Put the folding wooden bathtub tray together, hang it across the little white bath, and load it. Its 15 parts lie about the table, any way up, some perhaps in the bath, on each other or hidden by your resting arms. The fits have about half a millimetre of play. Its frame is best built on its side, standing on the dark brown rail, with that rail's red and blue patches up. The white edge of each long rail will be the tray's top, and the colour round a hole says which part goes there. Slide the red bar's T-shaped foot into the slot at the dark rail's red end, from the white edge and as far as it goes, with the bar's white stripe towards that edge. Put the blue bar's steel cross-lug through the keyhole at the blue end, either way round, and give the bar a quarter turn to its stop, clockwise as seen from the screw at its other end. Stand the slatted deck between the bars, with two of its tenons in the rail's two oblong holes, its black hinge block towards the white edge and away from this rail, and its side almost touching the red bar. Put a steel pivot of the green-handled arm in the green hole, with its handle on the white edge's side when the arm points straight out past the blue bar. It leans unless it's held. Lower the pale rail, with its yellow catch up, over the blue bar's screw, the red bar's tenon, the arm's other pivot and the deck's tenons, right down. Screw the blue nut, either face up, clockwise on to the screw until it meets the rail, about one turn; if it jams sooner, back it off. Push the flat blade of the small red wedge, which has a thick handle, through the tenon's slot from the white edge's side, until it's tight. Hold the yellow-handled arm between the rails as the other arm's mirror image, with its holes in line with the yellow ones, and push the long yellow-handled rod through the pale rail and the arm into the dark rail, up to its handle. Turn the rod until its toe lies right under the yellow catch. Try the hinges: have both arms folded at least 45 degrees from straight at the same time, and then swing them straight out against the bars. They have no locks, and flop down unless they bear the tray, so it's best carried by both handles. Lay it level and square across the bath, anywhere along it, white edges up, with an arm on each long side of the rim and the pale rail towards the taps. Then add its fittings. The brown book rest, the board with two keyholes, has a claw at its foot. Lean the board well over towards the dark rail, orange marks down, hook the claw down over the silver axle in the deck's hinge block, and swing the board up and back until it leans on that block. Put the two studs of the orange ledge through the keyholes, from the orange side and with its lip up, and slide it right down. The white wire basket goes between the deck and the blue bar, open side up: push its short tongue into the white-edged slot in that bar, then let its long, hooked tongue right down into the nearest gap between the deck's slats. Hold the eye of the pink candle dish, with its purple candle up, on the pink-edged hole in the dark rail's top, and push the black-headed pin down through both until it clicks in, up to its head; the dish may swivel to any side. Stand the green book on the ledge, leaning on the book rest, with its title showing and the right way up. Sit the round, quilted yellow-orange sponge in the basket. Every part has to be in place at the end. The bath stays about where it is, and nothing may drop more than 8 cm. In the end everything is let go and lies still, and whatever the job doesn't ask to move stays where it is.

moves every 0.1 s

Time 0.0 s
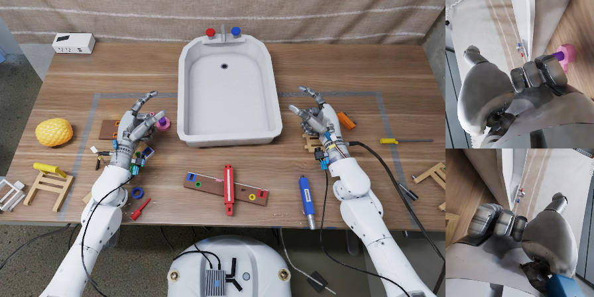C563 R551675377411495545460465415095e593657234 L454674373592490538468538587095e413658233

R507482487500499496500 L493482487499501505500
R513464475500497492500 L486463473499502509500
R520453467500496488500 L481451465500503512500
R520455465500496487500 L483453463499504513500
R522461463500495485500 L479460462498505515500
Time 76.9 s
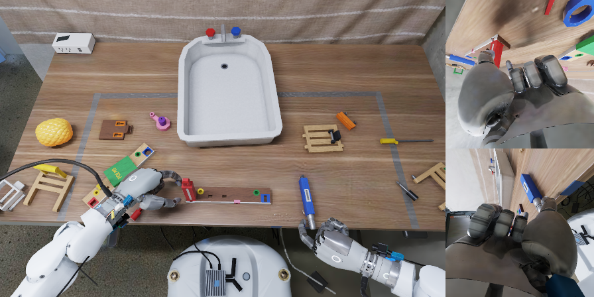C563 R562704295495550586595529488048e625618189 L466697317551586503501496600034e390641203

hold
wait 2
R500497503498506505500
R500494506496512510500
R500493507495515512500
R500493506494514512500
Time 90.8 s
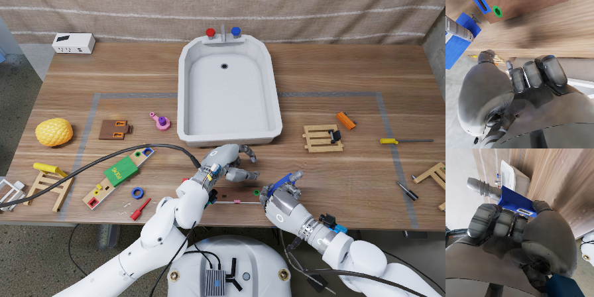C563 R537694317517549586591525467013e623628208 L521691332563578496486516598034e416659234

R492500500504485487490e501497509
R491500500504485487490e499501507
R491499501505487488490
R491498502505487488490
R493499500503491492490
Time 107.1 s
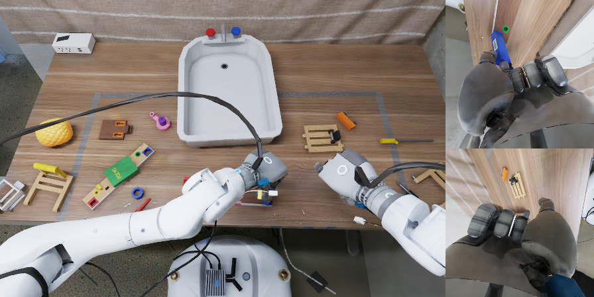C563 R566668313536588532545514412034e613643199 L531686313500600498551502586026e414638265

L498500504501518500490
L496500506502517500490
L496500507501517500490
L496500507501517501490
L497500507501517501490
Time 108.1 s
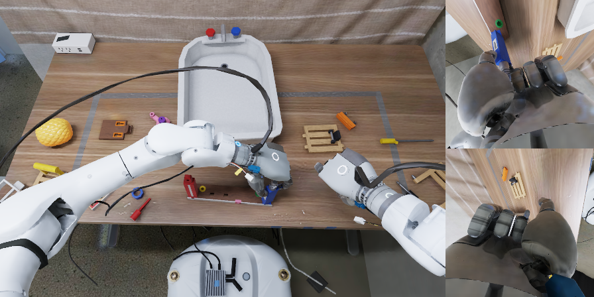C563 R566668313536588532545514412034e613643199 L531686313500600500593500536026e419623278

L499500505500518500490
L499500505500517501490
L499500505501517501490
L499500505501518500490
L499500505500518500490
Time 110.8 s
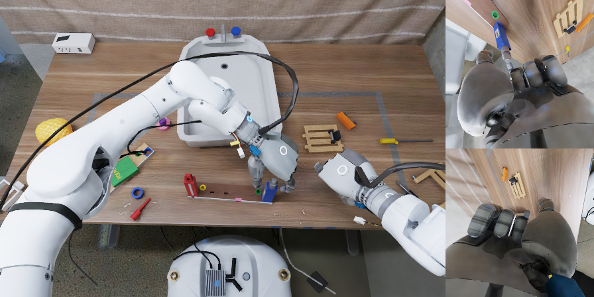C563 R566668313536588532545514412034e613643200 L529676312500600500600500491041e441606290

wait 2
R505507513497503504508
R510513525495506509508
R513515531495506510500
R512515531495506510508
R513515532495506511507
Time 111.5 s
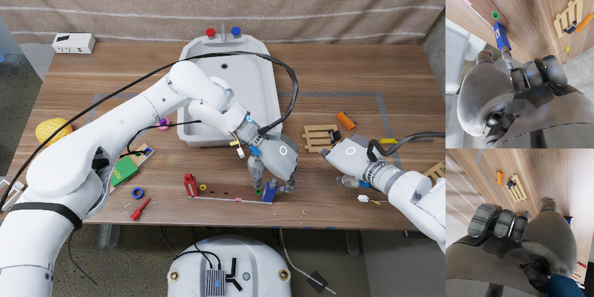C563 R572674324524594523535513407045e613644208 L529676312500600500600500491041e441606290

R512515531495506511500
R513515532495506510508
R512515533494506510508
R512514532495505510505
R512514532495505510508
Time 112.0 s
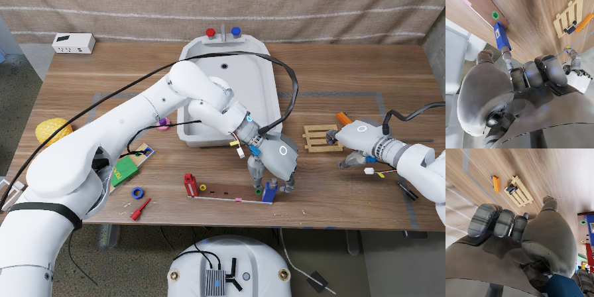C563 R578681338509599513524511404054e612645219 L529676312500600500600500491041e441606290

R513515532494506511508
R512514532495506511500
R511514533495506511507
R510515532495506511506
R509513530495505510500
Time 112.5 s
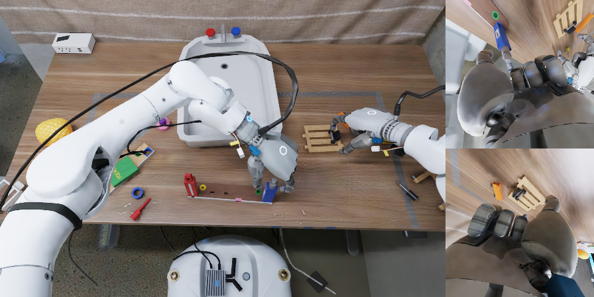C563 R585689352491600504512505401065e610644233 L529676312500600500600500491041e441606290

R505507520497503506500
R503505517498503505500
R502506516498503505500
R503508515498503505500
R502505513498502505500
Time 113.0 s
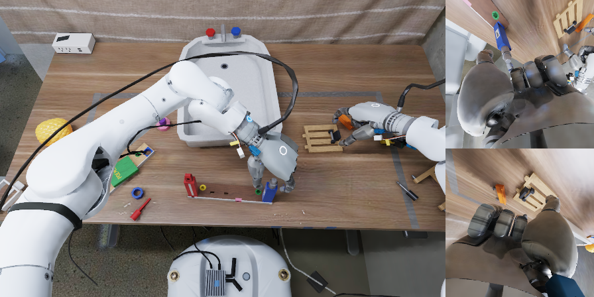C563 R589693361481598500506501400065e607642244 L529676312500600500600500491041e441606290

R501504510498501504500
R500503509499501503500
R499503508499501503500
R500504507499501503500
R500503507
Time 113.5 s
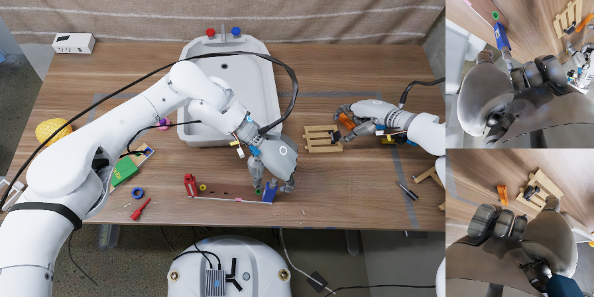C563 R591694364476597499503499400065e605640250 L529676312500600500600500491041e441606290

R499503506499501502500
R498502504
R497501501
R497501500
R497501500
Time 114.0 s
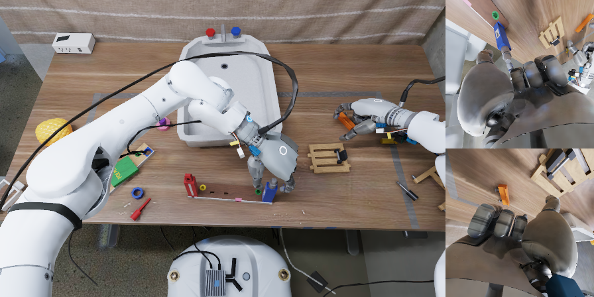C563 R591695366475597498502499400065e605639252 L529676312500600500600500491041e441606290

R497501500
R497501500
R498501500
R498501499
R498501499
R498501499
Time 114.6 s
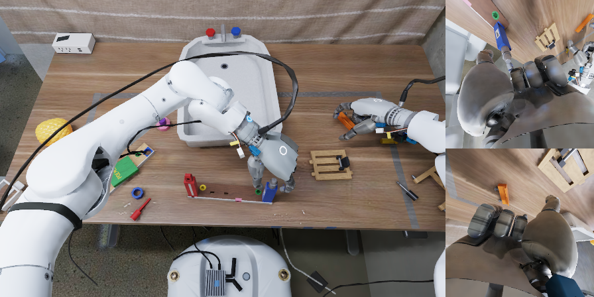C563 R591694366475597498503499400065e605639251 L529676312500600500600500491041e441606290

R499502499
R499502499
R499502499
R498502499
R499502499
R499501499
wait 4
R505503486500500505500
R511504472500500510500
R519509465499501510500
R517509473498501507500
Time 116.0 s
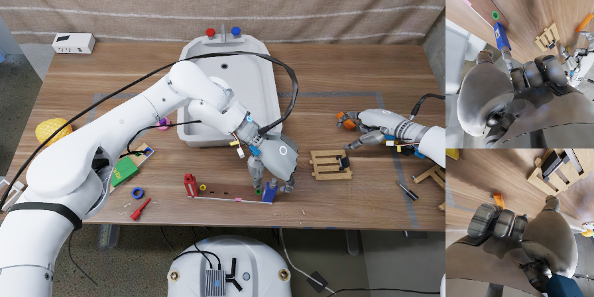C563 R593695357463593499503500400065e607641246 L529676312500600500600500491041e441606290

R514507477498501506500
R511504480499501506500
R512505481499501505500
R510505484499500504500
R509503487499500503500
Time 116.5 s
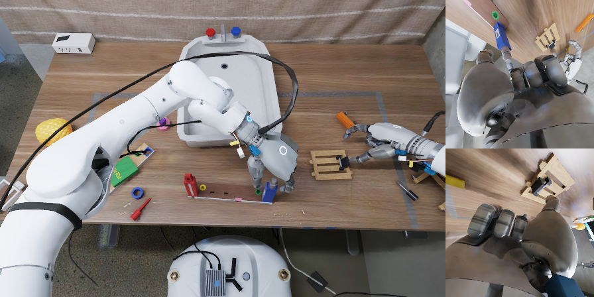C563 R596697348454589498503499400065e608641242 L529676312500600500600500491041e441606290

R507502490500501502500
R506502492500501502500
R505502492
R506501493500500502500
R505501492500500502500
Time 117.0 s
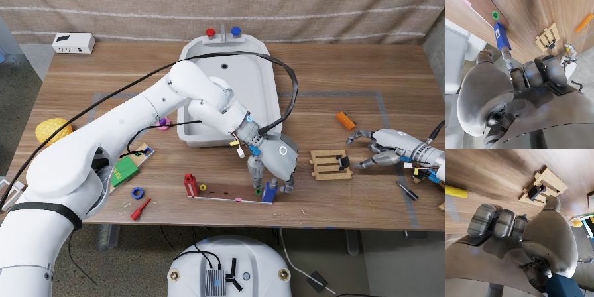C563 R598698344451587498503500400065e609642240 L529676312500600500600500491041e441606290

R505501495
R504500498
R502500499
R502500499
hold
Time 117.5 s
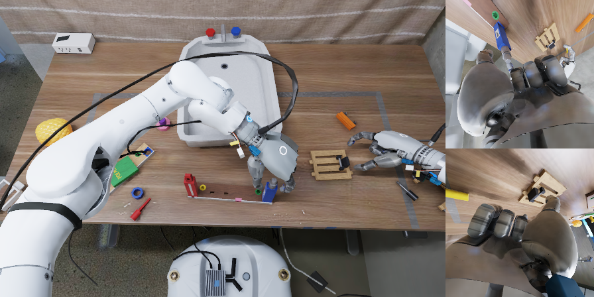C563 R598698343450587498503500400065e609642240 L529676312500600500600500491041e441606290

hold
R502499500
R502499500
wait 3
R495509500
R492516500
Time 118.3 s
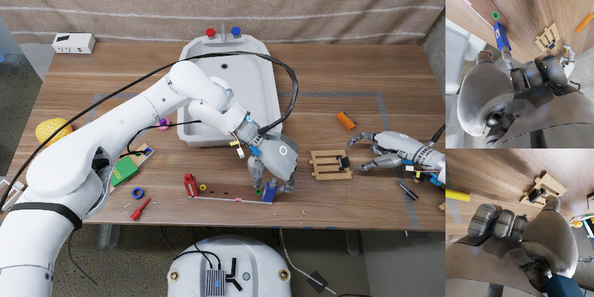C563 R598699343451587499502500400065e609642240 L529676312500600500600500491041e441606290

R490517499
R490513500
R491510501
R492509501
R493507501
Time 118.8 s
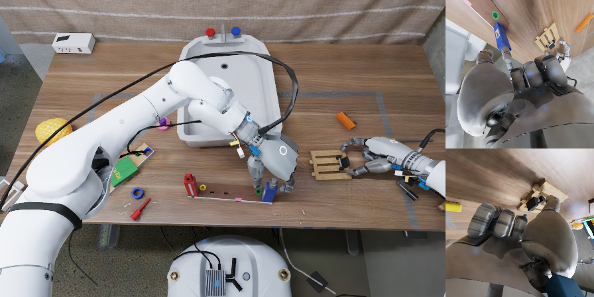C563 R595706342451587498502500400066e607644240 L529676312500600500600500491041e441606290

R494506501
R494506501
R494507501
R493507501
R495504501
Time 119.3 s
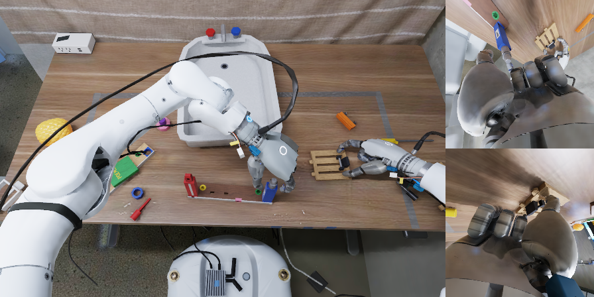C563 R594709342451587498502500400066e606644241 L529676312500600500600500491041e441606290

R496501501
R498500502
R498500501
R498500501
R497500501
R497500501
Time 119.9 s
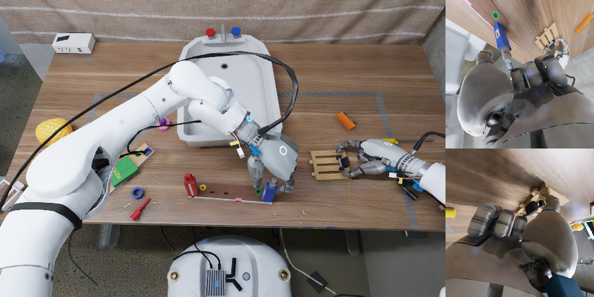C563 R593709342451587498503500400066e606644241 L529676312500600500600500491041e441606290

R498500501
R498501501
R498501501
R498500501
R497500501
R497500501
R498500501
R498500500
R498500501
R498500501
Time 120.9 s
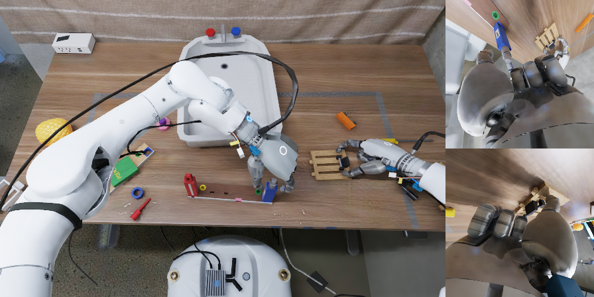C563 R593709342450587498503500400066e606644241 L529676312500600500600500491041e441606290

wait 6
R499501500
R498501500
R499501500499500501460
R499501499499500501460
R500501500500500500460
R499501499500500500460
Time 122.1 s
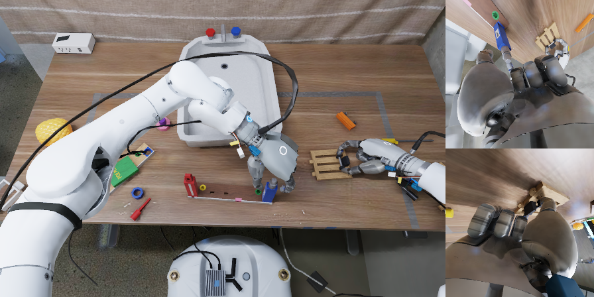C563 R593709343450586498502500400043e606644242 L529676312500600500600500491041e441606290

R499501499500500500460
R499501499500500500460
hold
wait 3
L502489504496493499500
L504478509493486498500
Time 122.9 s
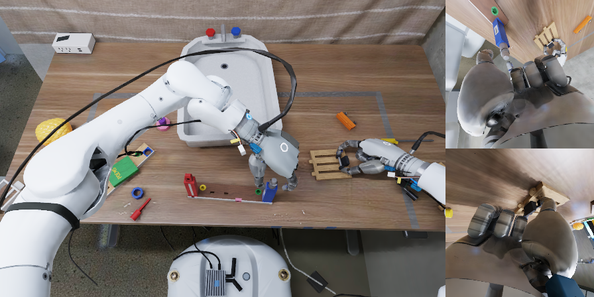C563 R592709343450586499502500400043e606644241 L530674312501600497600499495041e440606290

R497484498501499499490 L501477513492483499500
R493468498502498498490 L500479511492484499500
R484465501507494494490 L499482509492485499500
R477472502510491491490 L498484508492486499500
R479480502508492493490 L498490505495490499500
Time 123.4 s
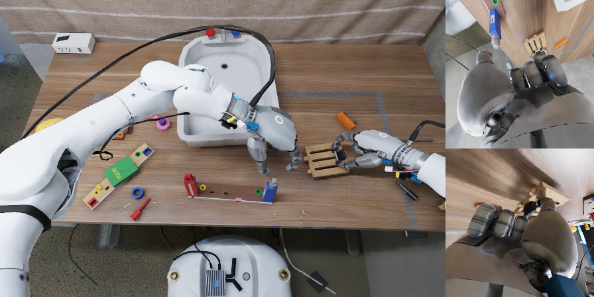C563 R585697343457590501511507401043e607647233 L531662319507598483597498526041e428603288

R478480504508493493490 L497492505495489499500
R475479505510492491490 L496490506493487499500
R478480504509493493490 L496493504494490499500
R477481503509493493490 L495496504494490499500
R473481502510491491490 L493495506493487498500
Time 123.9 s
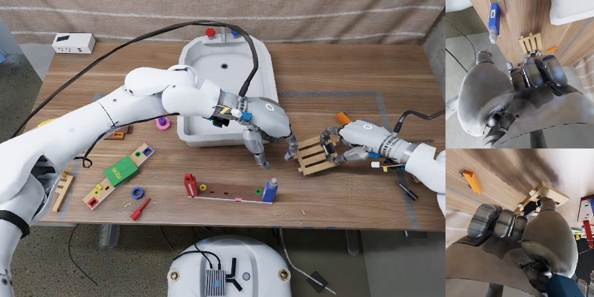C563 R576691345469595508523516404043e607647231 L530657322513596475590499543041e420602286

R477482502508492495490e503497500 L493498504495490499500
R476484501508492494490e503497500 L493500503494490499500
R473483500510491490490 L492499505492486498500
R477484500508493494490 L491501504494490499500
R476486498508492494490 L490503502494490498500
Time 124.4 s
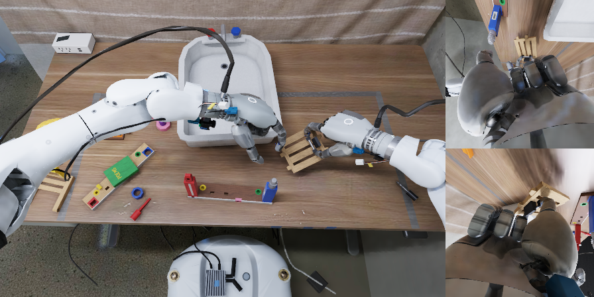C563 R564683346480596519539525411043e607647231 L525656326520593469579503561041e411603281

R472487497510490491490 L488504505492486498500
R462481495513488490490 L480509508490483498500
R462481495513488490490 L480511506490484498500
R461483492513488490490 L477516506491484498500
R462485491513488489490 L476518506491483498500
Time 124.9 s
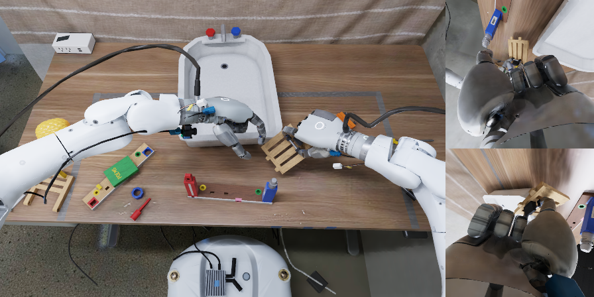C563 R548677344496593536561531427043e606648232 L516660332535586463557512581041e400605273

R462487488513488490490 L474521506490483498500
R462488487512488490490 L473523505490484498500
R475492491507492494490e501498503 L483516502494490499500
R477494491507493495490e502498502 L483517501494491499500
R477495491509492492490 L479519503493489497500
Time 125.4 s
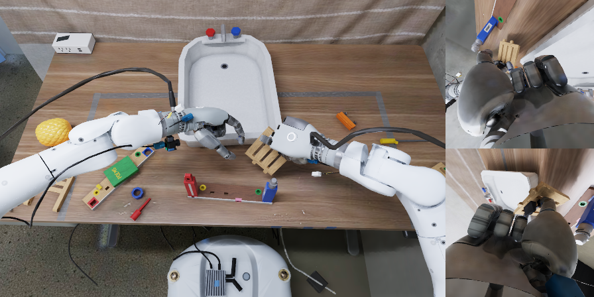C563 R536674341503587549574531440043e605649232 L507667335545581461540521589041e394607267

R476495488507492494490 L478521504494489499500
R477496488507492494490 L478524503494490499500
R477496489509492493490 L477523503493489498500
R474496487508491493490 L475525503493489499500
R474497485508492493490 L474526504493489499500
